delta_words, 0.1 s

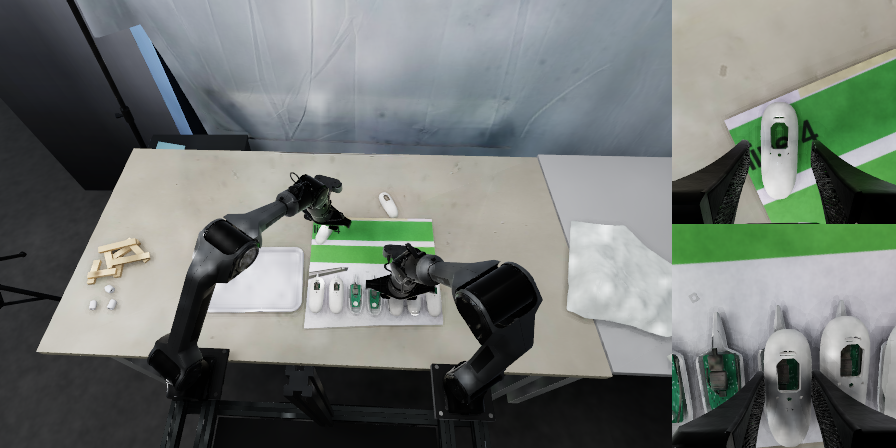R 143 901 382, 2 99 15, 100 -1 -7, 36. L -40 888 597, 12 96 24, 90 0 -44, 51. Camera 931, -1 83 55, 100 1 0

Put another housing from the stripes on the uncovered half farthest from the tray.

R left 3 up 2 away 4 tipaway 1 close 5 L near 1 tipaway 0 open 1
